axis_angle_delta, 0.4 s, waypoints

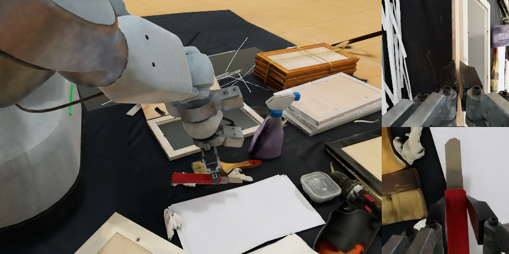R 354 -268 77, 23 0 -97, -19 -98 -5, 23. L 399 282 78, 48 -71 -51, 8 -54 83, 3. Camera 146 -757 610, 23 78 -59, 96 -28 0

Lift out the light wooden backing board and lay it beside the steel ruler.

right position: 4.0 -6.2 -4.6; rotation: -0.36 -0.35 0.87 8.1; gripper: 0.0
left position: 0.0 2.1 -4.2; rotation: 0.93 0.23 0.28 1.5; gripper: 0.0
